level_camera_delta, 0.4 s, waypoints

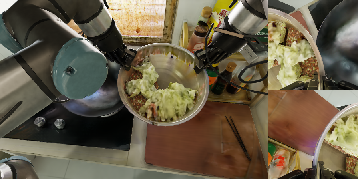R 183 395 351, -28 96 10, -90 -22 -37, 7. L -48 385 366, 28 95 14, -85 18 50, 9. Camera 762, -5 82 58, 100 6 0

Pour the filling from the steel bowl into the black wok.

R475491513506506501493 L477490525506506501492
